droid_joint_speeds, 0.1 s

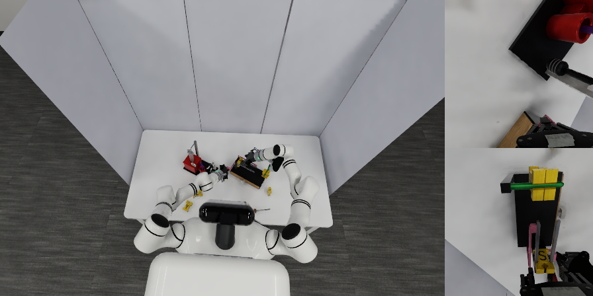R joints 57 98 -109 -40 79 61 129, 492 -87 171, 25 46 -85, -88 47 0, 50. L joints -48 -119 134 51 -15 -31 -170, 469 13 60, 57 -30 -77, 82 30 49, 0. Camera -151 -2 1458, 48 3 -88, 7 -100 0

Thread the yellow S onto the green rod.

[0.00, 0.01, 0.00, 0.01, 0.00, 0.00, -0.01, 0.19, 0.00, 0.00, 0.00, 0.00, 0.00, 0.00, 0.00, 1.00]
